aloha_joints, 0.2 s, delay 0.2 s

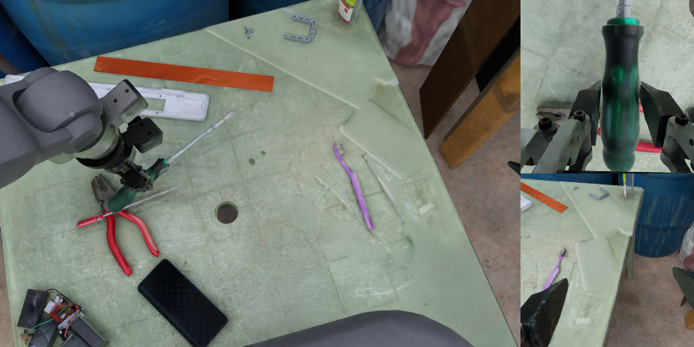R joints -137 53 113 123 54 -31 -49, 294 -453 243, 75 30 -60, 38 -93 2, 88. L joints 116 60 -66 -104 -97 41 16, 439 136 96, 3 -14 -99, -89 -45 3, 32. Camera 103 8 916, 34 -8 -94, -24 -97 0
[2.028, 1.050, -1.159, -1.816, -1.688, 0.717, 0.280, 0.36, -2.400, 0.928, 1.965, 2.151, 0.950, -0.539, -0.852, 1.00]

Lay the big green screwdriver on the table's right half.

[2.007, 1.269, -1.214, -1.994, -2.835, 0.399, -0.500, 0.00, -2.400, 0.928, 1.965, 2.151, 0.950, -0.539, -0.852, 1.00]
